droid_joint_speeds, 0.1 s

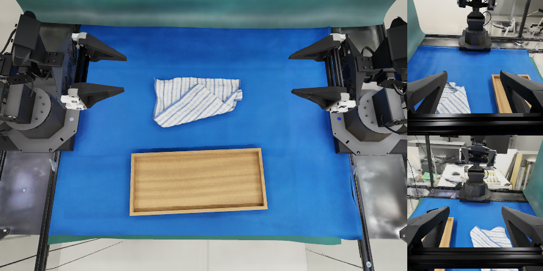R joints 1 -55 69 -2 -16 -2, -3 -182 306, -2 100 2, 100 2 5, 66. L joints 0 -55 67 -1 -13 -1, 2 178 290, 1 -99 -12, -100 -2 4, 66. Camera -278 8 790, 29 -1 -96, 1 -100 1

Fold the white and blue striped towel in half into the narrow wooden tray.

[-0.12, 0.09, -0.18, 0.12, 0.55, 0.19, 0.00, 0.09, 0.06, -0.14, -0.19, 0.46, -0.20, 0.00]
